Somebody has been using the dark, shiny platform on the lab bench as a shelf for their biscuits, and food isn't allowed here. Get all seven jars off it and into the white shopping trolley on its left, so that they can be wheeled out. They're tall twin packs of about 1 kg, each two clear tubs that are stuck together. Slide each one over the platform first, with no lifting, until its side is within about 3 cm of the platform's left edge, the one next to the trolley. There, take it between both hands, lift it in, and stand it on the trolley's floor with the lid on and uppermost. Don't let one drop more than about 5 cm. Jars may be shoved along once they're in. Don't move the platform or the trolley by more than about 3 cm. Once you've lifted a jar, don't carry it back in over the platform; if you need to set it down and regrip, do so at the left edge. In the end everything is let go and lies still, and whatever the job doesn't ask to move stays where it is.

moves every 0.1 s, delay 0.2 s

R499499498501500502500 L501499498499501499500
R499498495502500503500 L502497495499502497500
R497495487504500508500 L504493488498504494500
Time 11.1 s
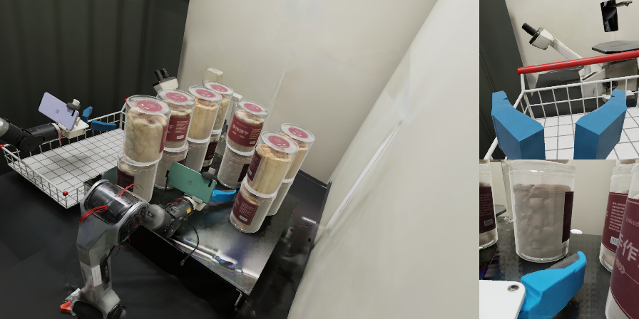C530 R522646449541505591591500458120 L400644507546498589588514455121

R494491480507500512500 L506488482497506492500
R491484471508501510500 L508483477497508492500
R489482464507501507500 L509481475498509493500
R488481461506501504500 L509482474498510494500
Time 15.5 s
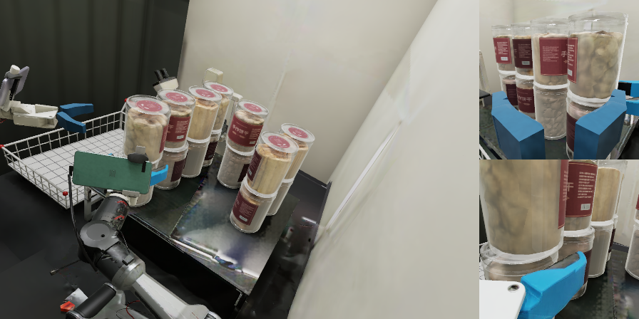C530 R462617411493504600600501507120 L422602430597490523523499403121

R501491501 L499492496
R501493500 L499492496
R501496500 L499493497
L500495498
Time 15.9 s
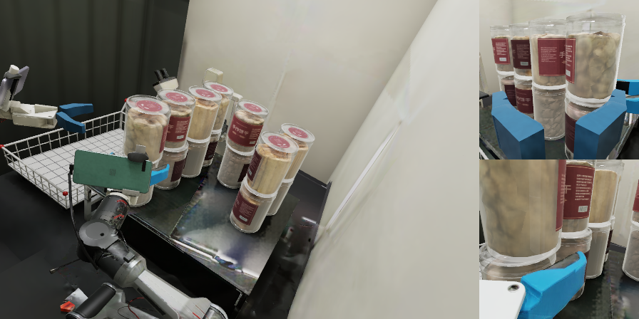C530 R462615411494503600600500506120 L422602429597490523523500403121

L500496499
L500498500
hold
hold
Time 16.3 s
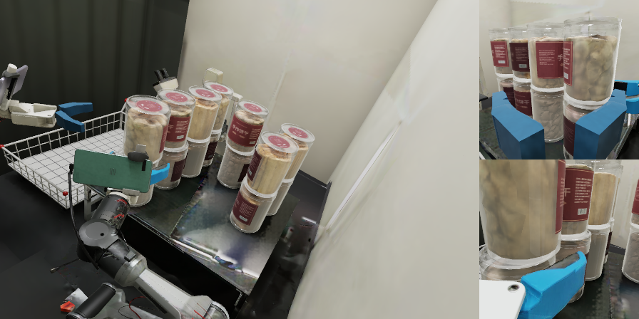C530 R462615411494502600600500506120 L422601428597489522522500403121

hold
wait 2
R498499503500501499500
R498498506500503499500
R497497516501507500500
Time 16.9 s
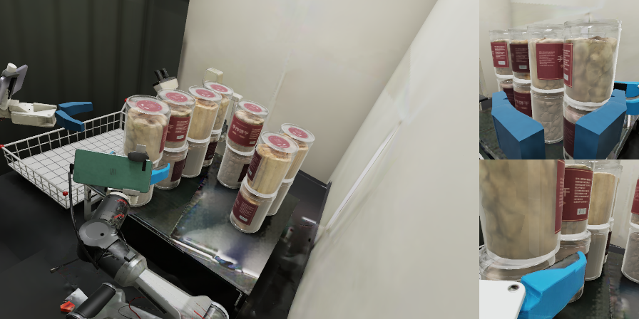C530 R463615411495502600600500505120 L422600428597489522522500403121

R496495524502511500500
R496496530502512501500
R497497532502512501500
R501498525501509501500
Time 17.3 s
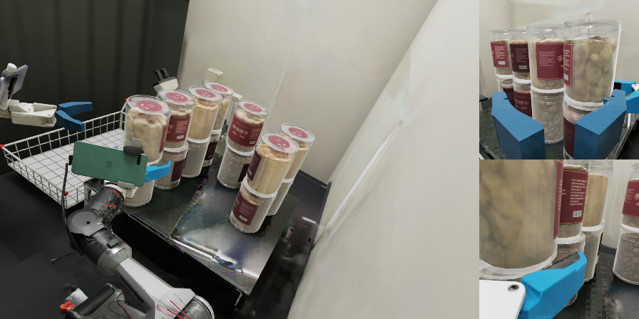C530 R462614418506502600600499494120 L422600428597489522522500403121

R501498518501506501500
R501498509501503501500
R500499503
R501499500500500501465 L501501500500500502500
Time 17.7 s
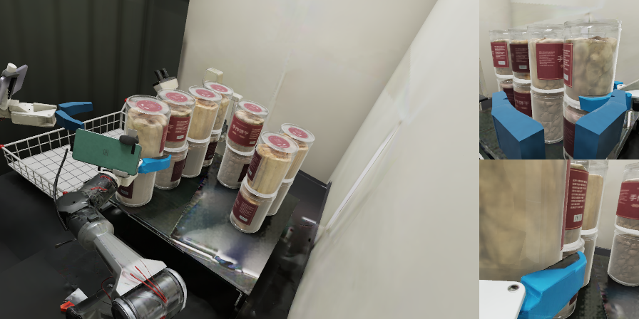C530 R462614425515501599599499485120 L422600428597488522522500403121

R501499500500500500465 L501501501499500503500
R495498502500499500475 L505500502500502502500
R492496503500499501476 L510500505501503500500
R482495508500499502476 L517499506502504499500
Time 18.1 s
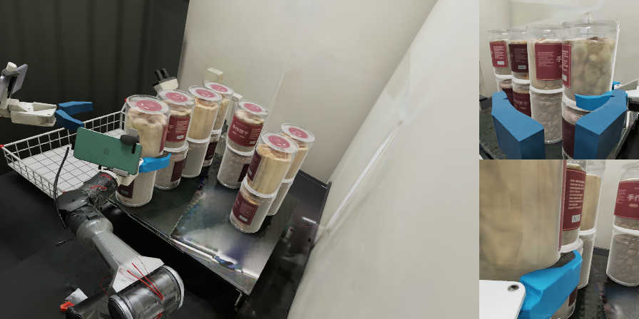C530 R462613426516501599599499484110 L423599428597489521521500402121

R472494513500498503490 L524500510501504499500
R462494517501496503490 L524499511
R456494520501494503490 L522499513500501500500
R459493518502493503490 L517500512
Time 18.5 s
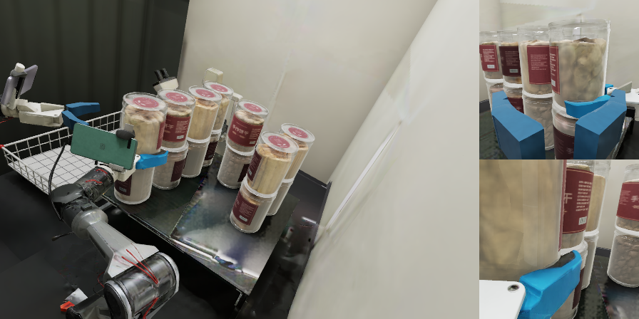C530 R457613430518502598598497482110 L429599429598488515516500401121

R457495516502493503490 L517500511
R456495515501492502490 L519502511500500501500
R460495512501492502490 L519501510
R466495508501493502490 L518501510501501500500
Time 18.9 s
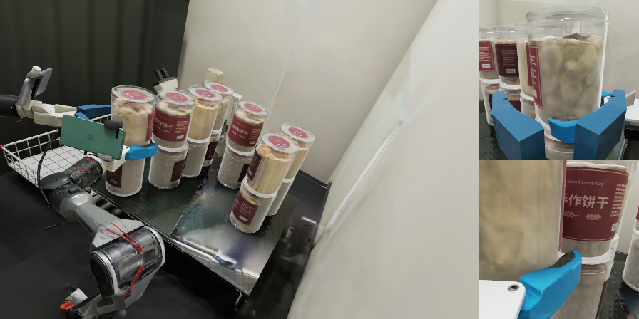C530 R447613436515502599599497485110 L436600432598489515515499401121

R475495503501494502490 L517502508
R481496501501495502490 L515502507
R485495499501495503490 L510501505
R486495499501495503490 L506501505
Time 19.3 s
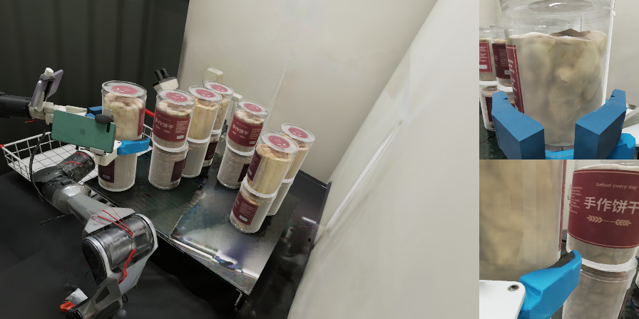C530 R443613438513502599599496487110 L440601433598488513513499401121

R486495499501495503490 L503501504
R486495499501495503490 L502501504
R487496499501496503490 L502501504500499501464
R490496499501497502490 L502501503500499501464
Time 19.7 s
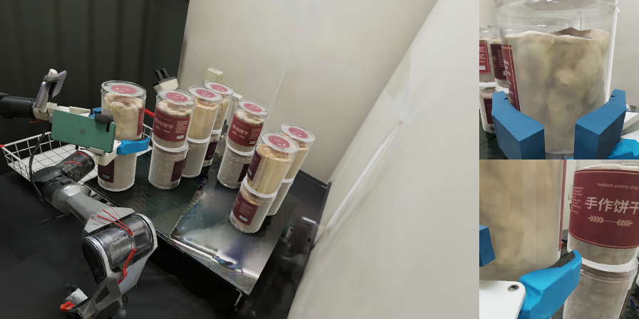C530 R442613438512503599599496488110 L441601433598488513513499401121

R493496499 L501501504500499501472
R493496499 L501501503500500501472
R493496499 L501501503500500501473
R493492501 L495495503
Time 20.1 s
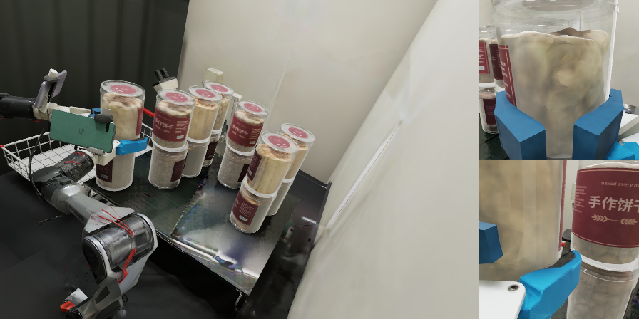C530 R442613438512503599599498488110 L441600433598489513513499401113

R493489502 L490491503
R493487502 L487488502
R495486502 L485485501
R497485501 L487485500
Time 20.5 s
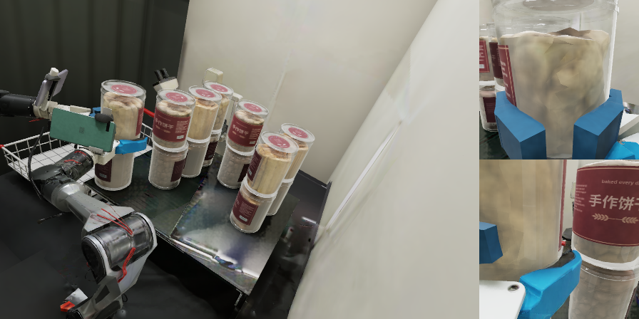C530 R441613438511505599599500489110 L440600434599491513513498401113

R501479502503500498490 L495479502502500498490
R504474503503501498490 L501474504503501497490
R505475502503501497490 L501474503503501497490
R503477500504501497490 L499477501504500496490
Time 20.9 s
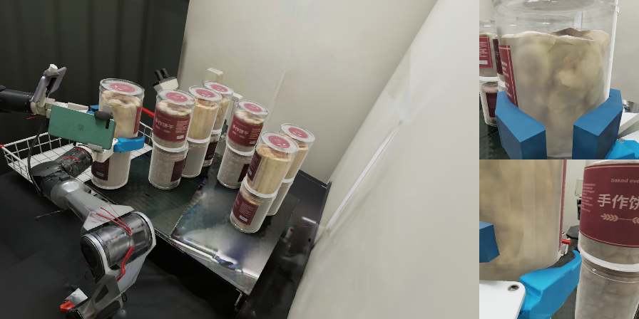C530 R440612439511506599599501489110 L440599435599493512512497401111

R500481499504500497490 L497481498504500496490
R500484499504499497490 L496483498504500497490
R500484499504499497490 L496483499503499497490
R500484499504499497490 L496483498503500496490
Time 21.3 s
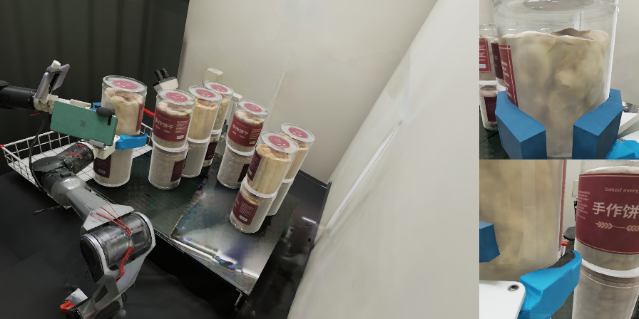C530 R441611440512506599599501488110 L440598435599493511511497401111

R500484499503499497490 L496483498503500496490
R500485499503499497490 L496484498503500497490
R500487499503500498490 L497487499503499497490
R500491499 L497491499502499498490
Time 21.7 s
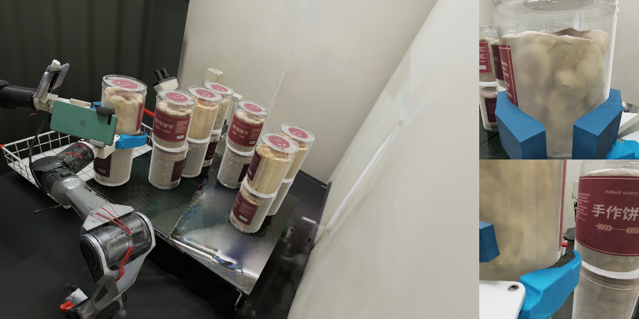C530 R441609440511504599599500489110 L440596435599492511511498401111

R500495499 L498495499
R500498499 L499497499
hold
hold
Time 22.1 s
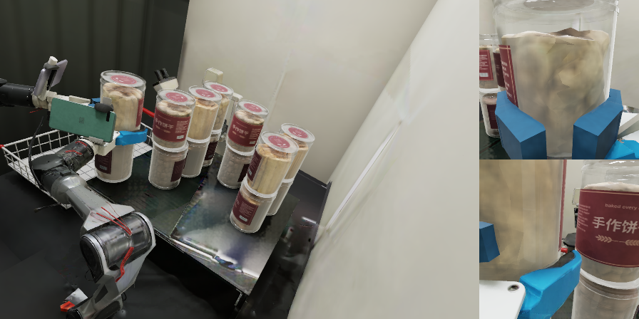C530 R440607440511503599599499489110 L440594435599490512512499401111

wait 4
R500498503 L500498504
R499496507 L500496507
R496494519500499500490 L498494518
R493495531 L495495530500499500490
R490499541500497501490 L492499540500497501490
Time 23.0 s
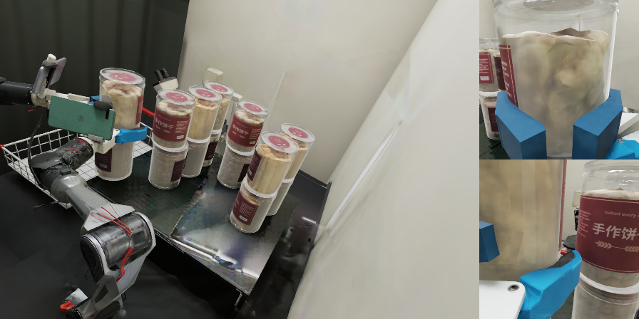C530 R440604442511501599599498489110 L439591438599489512512501401111

R488502545500496501490 L491502544500496501490
R489504541499496501490 L492505540499497501490
R489506541499496501490 L491506540499497501490
R488506543499496500490 L490507542499496501490
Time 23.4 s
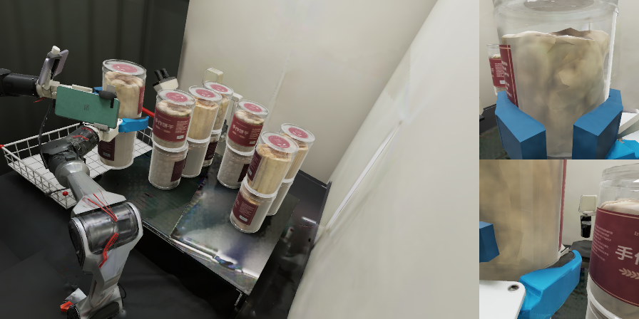C530 R436603455507501600600499493110 L435590451598489516516501401111

R489506540499496500490 L491507539499496500490
R489508540499495500490 L491508539499496500490
R490509541500496500490 L491509541500496500490
R491508538500496500490 L491508538500496500490
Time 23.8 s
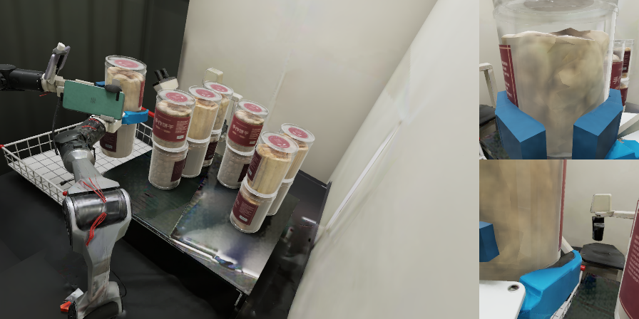C530 R432604467502501600600500498110 L432592462597490520520501402111

R491509538500496500490 L491510538500496499490
R491511539500496499490 L490511538500496499490
R492511536500496499490 L491511535500497499490
R492514536500496499490 L491513535500497499490
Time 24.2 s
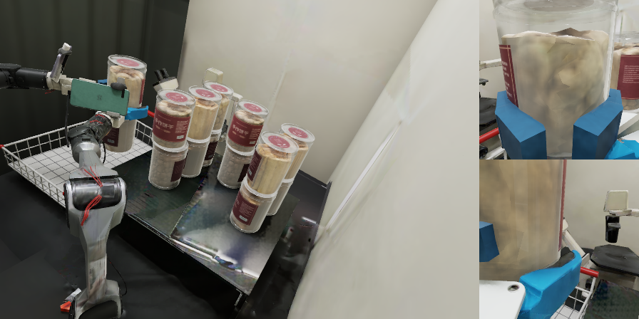C530 R428609482496501600600500504110 L428596477596491526527501404111

R492515536500496499490 L491514535500497498490
R493513533500497499490 L492513532500497498490
R493515533500497499490 L492514532500497498490
R493515533500497499490 L492514533501497498490
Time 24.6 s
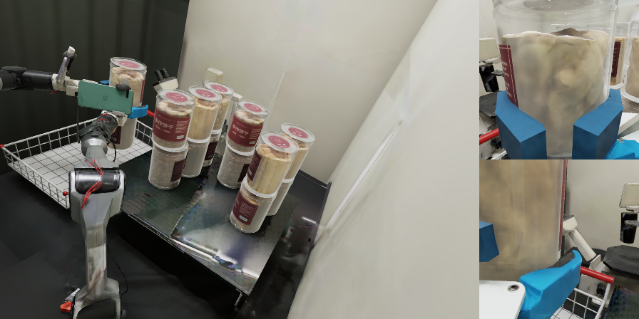C530 R424614493491502600600501509110 L425602488595492531531500405111

R494513530501497499490 L492512530502497498490
R494514531501497499490 L492513530502497497490
R494515531501497499490 L491514531502497497490
R495513529501497499490 L492512528503497498490
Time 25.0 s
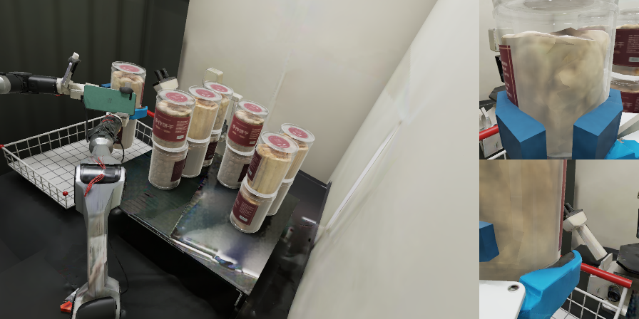C530 R421622504486503599599501514110 L422609499593493535535499407111

R494514529501497500490 L492512528503497498490
R493515530502497500490 L492513528503497498490
R496509524502498500490 L493507522504498498490
R497509522502498501490 L493507521504497498490
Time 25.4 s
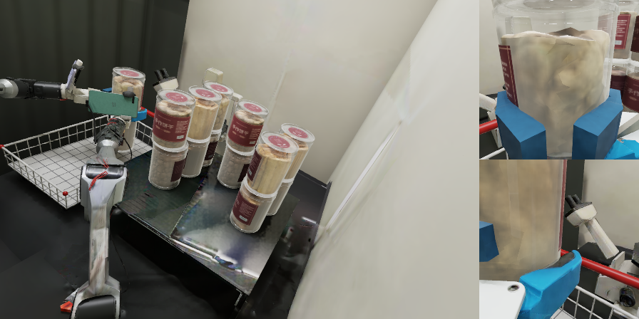C530 R418632516481505598598500519110 L419619511591493540540498409111

R497507521502498501490 L494505519504497497490
R498501516503499501490 L495499514505498497490
R500500513503499501490 L496498511505498498490
R500499511504499501490 L497496508506499498490
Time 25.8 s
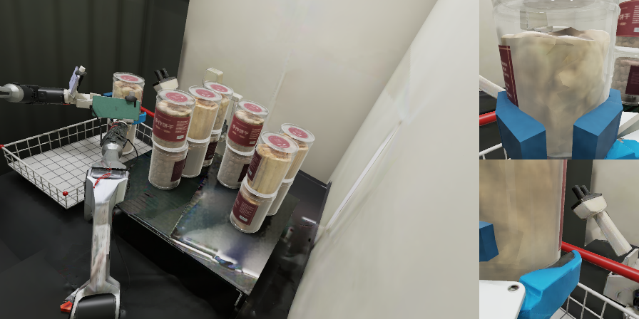C530 R416639522477506597597500523110 L417627518590494544544496410111

R500497510504499501490 L496495506506499498490
R501495507504500501490 L497492503506500498490
R501498504503501501490 L499495500505500498490
R502501502 L500497498505500498490
